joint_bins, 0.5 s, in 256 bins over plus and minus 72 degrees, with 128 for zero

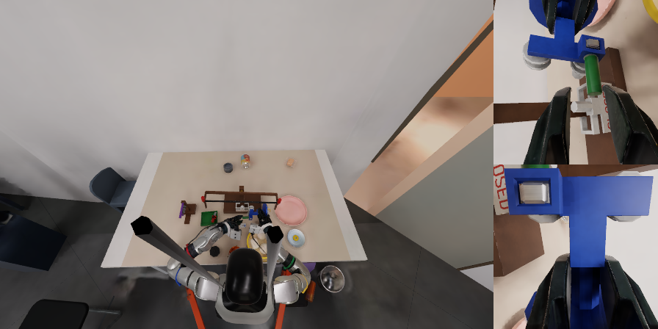R joints -29 -36 36 -32 -46 35 25, 359 -53 146, 91 38 -15, 20 -12 97, 20. L joints -35 64 -31 -35 7 12 -27, 307 37 149, 60 -71 -37, -46 7 -88, 25. Camera -71 -6 1077, 63 2 -78, 3 -100 0

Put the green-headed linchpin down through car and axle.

141 122 112 119 145 116 119 0 134 135 135 124 123 125 129 79
